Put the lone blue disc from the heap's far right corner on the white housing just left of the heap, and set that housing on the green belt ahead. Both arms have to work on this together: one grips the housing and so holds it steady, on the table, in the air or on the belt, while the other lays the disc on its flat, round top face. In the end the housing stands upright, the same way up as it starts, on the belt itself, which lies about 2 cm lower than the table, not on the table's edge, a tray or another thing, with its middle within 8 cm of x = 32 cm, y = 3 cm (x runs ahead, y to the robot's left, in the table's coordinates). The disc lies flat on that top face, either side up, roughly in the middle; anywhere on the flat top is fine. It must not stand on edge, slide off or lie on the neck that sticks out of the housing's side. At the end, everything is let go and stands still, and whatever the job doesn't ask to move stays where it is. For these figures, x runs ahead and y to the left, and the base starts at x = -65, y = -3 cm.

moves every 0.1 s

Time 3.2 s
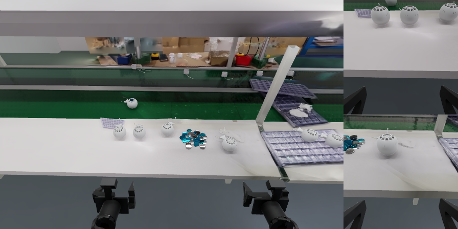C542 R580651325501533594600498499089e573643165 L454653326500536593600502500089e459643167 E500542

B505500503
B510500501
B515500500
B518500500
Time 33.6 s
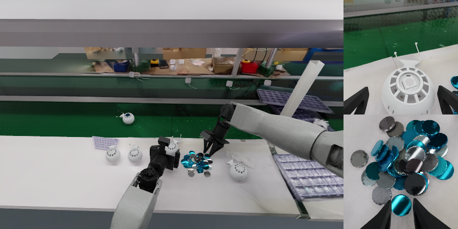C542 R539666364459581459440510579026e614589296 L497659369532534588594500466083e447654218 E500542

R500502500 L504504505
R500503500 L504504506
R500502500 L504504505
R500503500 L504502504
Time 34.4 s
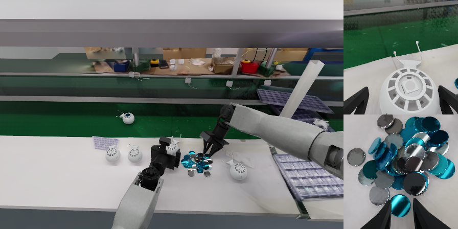C542 R539667364459581459440510580026e613590296 L498661371532534588594500466083e448654220 E500542

R500504499 L502500501
R500504499 L502500501
R500504499 L502500501
R500504500
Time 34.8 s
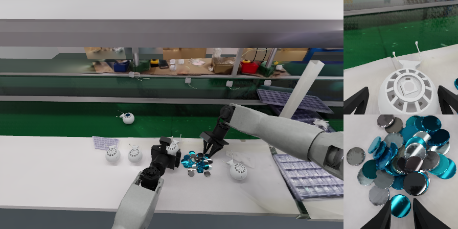C542 R539668364459581459440510579026e613590296 L499661371532534588594500466083e448654220 E500542

R500505500
R500500500
hold
hold
hold
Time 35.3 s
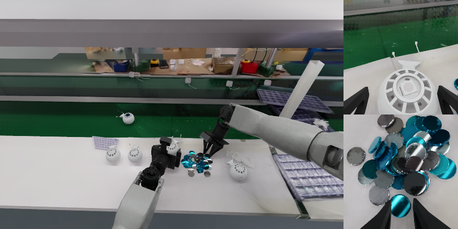C542 R539668364459581458440510579026e613590296 L499661371532534588594500466083e448654220 E500542

R500501501500500500487 L501501500
R500501501500500500487 L503502499
R501500499500499500493 L504502499
L503501499
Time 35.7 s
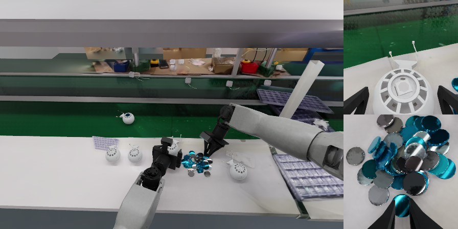C542 R539668364459581458440510579017e613590296 L500662371533534588594500465083e449654220 E500542

hold
hold
hold
hold
L499500500500500500462
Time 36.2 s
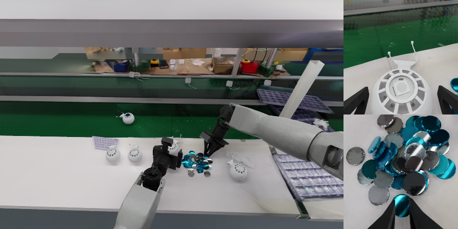C542 R539668364459581458439510579017e613590296 L500662371533534588594500465076e449654220 E500542

L499500500500500500462
L500500500500500500476
L500500500500500500479
L500500500500500500479
L499500500500500500479
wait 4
R500493500 L500497500
R500485500 L500494500
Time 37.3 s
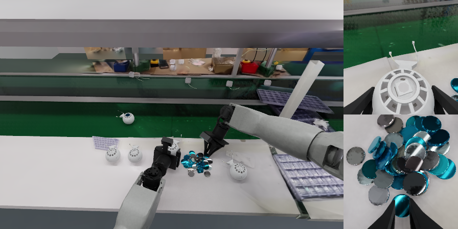C542 R539667364459581458439510579017e613590296 L500662371533534588594500465067e449654220 E500542

R499469502500501500500 L502489501
R498454505 L503484502
R495439513500505501500 L506478506
R490432519501508501500 L509474510
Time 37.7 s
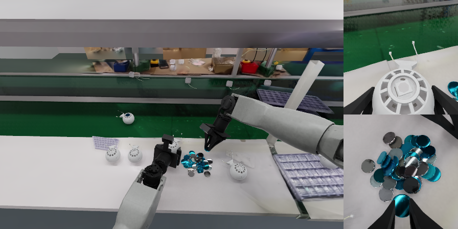C542 R538656365460582459442512580017e616585297 L501659371532536588594500465067e449654221 E500542

R483441526501511502500 L513475514
R478452531500514502500 L517479515
R473469533500516501500 L519486517
R467480531500515501500 L518491518
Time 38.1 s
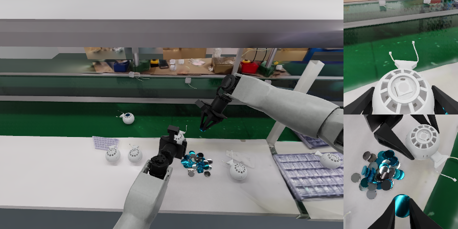C542 R531636379451582471461509592017e612578301 L507651378533534588594500465067e454653228 E500542

R463492519499511501500 L515495515
R462499510499508501500 L513495513
R471502501499505502500 L508496509
R479504496 L506497506
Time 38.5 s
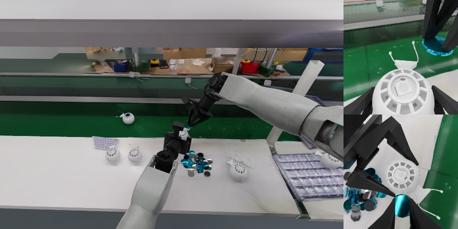C542 R518637383449582476470509595017e605579304 L512651382533534588594499465067e457653233 E500542

R489502495 L502498503
R497499498 L502497501
R499496500 L501498501
R498495500 L501498501
R498495500 L501497501
R498495500 L501497501
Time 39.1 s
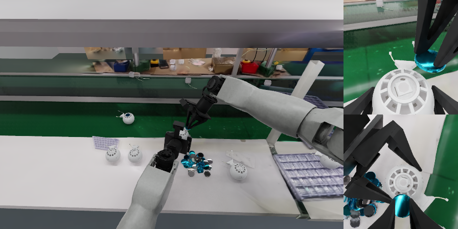C542 R517638382448582476470509595017e604580304 L512651382533534588594500465067e458653233 E500542

R499496500 L501498500
R499497500
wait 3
R497501499
R494502498
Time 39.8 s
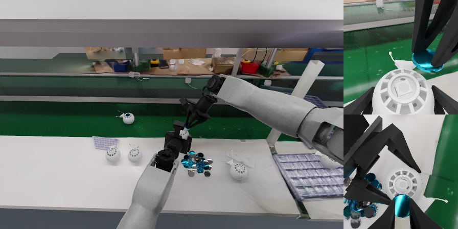C542 R517638382447582476471510595017e604580304 L512651382533534588594500465067e458653233 E500542

R490504497
R488505496
R486508495
R487509495
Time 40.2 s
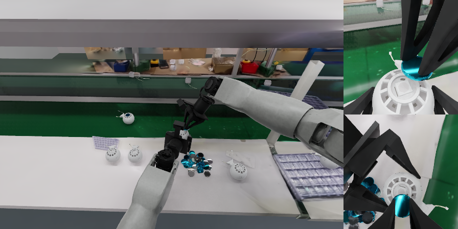C542 R513639381447581476471510595017e602581305 L512651382533534588594500465067e458653233 E500542

R491510496
R494510497
R497509498
R498508499
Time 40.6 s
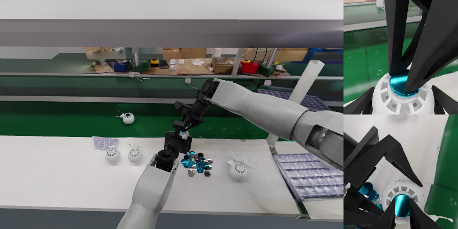C542 R511642380447581476471510595017e601582305 L512651382533534588594500465067e458653233 E500542

R500507499
R500506499
R500504499
R500503500
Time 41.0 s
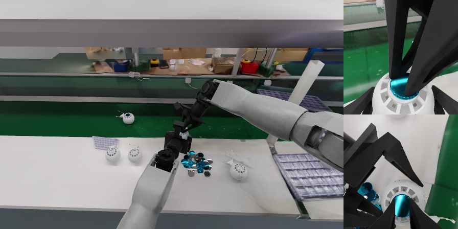C542 R511643380447581476471510595017e601583304 L512651382533534588594500465067e458653233 E500542

R500503500
R500503499
R499502499
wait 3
R500500500500500500516
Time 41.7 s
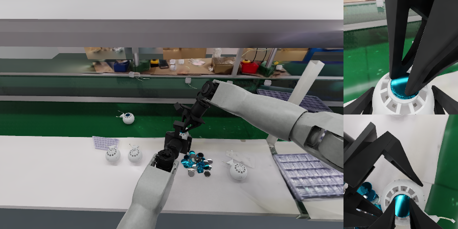C542 R511643380447581476471510595019e601583304 L512651382532535588594500466067e458653233 E500542

R500500500500500500516
R500499500500500500510
R500497500
R508492502
R516486505
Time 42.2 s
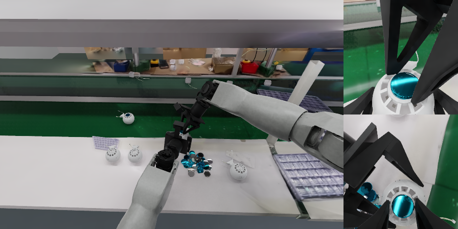C542 R511643380447581475471510595031e602583304 L512651382532535588594500466067e458652234 E500542

R534481507502502502500 L500500507
R551478510504504504500 L499501514
R563480510504506504500 L498503526
R566485509504507504500 L498503534
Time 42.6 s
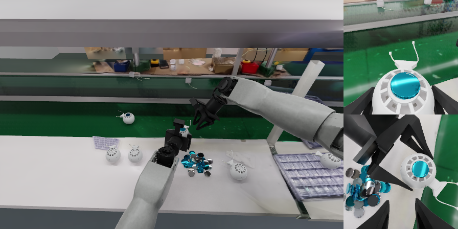C542 R529637382443580481474505597031e614581299 L512652388532535588594500465067e459651239 E500542

R551489506503506504500e535502480 L498505542
R536491503502504503500e524504484 L498506546
R517499499 L497510548
R503502495 L496513547
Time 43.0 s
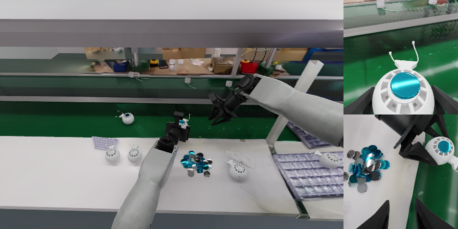C542 R542634384440579487480501598031e624581294 L512657405533534588594500465067e462646253 E500542

R498499498 L497516538
R498497500 L497517530
R499497500 L499516519
R500497500 L500515511
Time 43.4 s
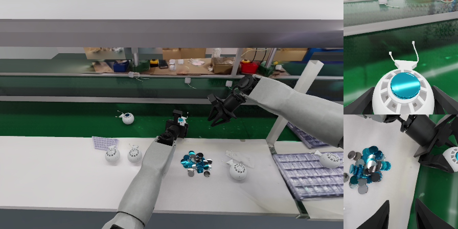C542 R542634384440579487480501598031e623581294 L511664415532534588594500465067e464642262 E500542

R500498500 L499511505
L499507503
L499505502
L500505501e494498503
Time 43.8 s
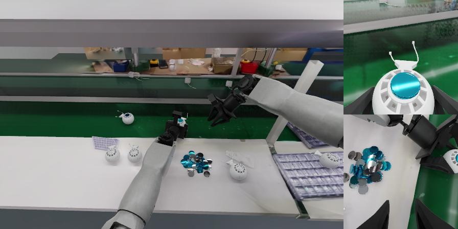C542 R541634383440579486479501598031e623581294 L512666416533533588594500465067e464641263 E500542

L500504500e493499502
L497503500
L496503501
L495503501
L495503501
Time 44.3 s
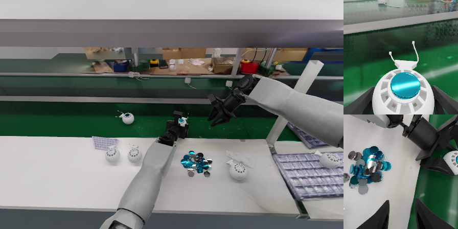C542 R541634383440579486479501598031e623581294 L512666416533533588594500465067e463641264 E500542

L497503500
L498503500
L499502500
L499502500
L499502499
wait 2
L499500500500500501518
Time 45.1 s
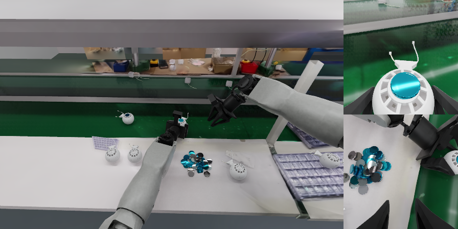C542 R541634383440579486479501598031e623581294 L512666417533533588594500465068e463641264 E500542

L499499500500500501518
L499498500500500500515
L502496499
L501493492
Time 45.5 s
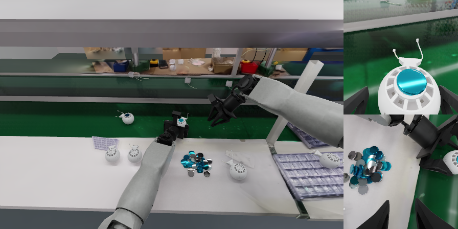C542 R541634383440579486479501598031e623581294 L511667416532534588594500465083e462641263 E500542

L498491484
L493483472
L488478463
L486473461
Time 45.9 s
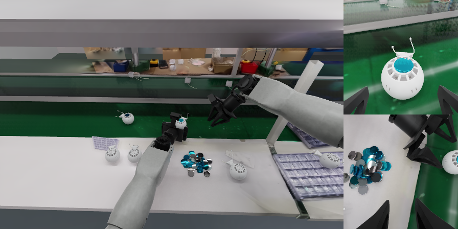C542 R541634383440579486479501598031e623581294 L509661407533534588594500465083e458645255 E500542

L487472462
L491475470
L495479477
L498489488
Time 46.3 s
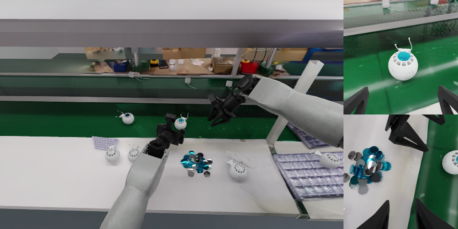C542 R541634383440579486479501598031e623581294 L504652395533534588594501465083e452649245 E500542

L500494496
L502496500
L502497500
L502498500
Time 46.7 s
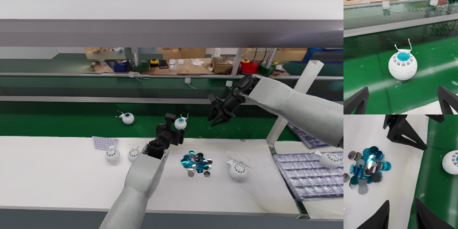C542 R541634383440579486479501598031e623581294 L503651394533534588594501465083e451649244 E500542

L501498500
hold
hold
hold
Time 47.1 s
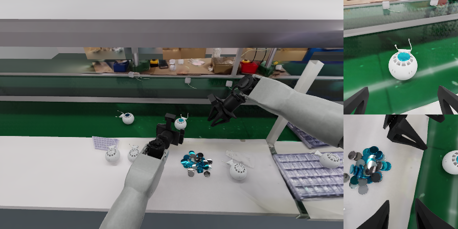C542 R541634383440579486479501598031e623581294 L503651394533534588594500465083e451649244 E500542

hold
hold
hold
hold
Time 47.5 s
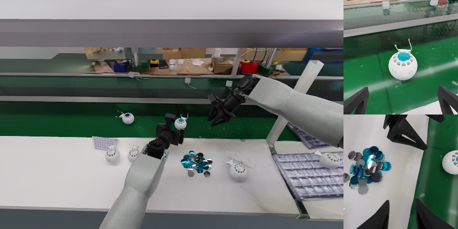C542 R541634383440579486479501598031e623581294 L503651394533534588594500465083e451649244 E500542

done
